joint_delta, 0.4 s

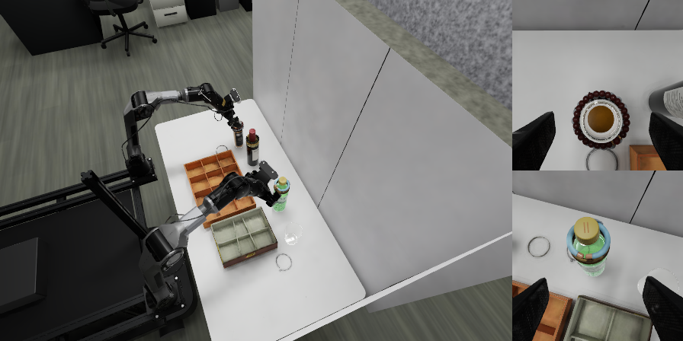R joints 20 105 -103 -3 55 2, 468 -138 278, 61 22 -76, 32 -95 -2, 82. L joints -1 105 -92 1 49 -1, 481 314 197, 48 1 -88, 2 -100 0, 82. Camera 246 -579 1133, 20 52 -83, 93 -36 0

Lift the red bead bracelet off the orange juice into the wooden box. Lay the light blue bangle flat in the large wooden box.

R507601385498510490499 L501502496496504501499
